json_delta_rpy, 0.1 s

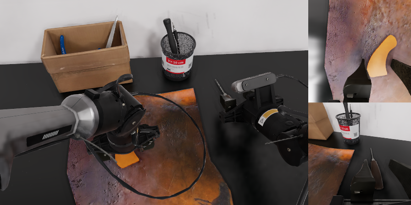R 460 -170 43, 85 24 -46, 28 -96 1, 55. L 344 93 17, 21 5 -98, 24 -97 0, 65. Camera 40 30 575, 61 -1 -79, -4 -100 -2

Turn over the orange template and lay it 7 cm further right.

{"left": {"position": {"x": 0.1, "y": 0.0, "z": -0.3}, "rotation": {"roll": 0.0, "pitch": 0.2, "yaw": 0.0}, "grip": 0.56}}
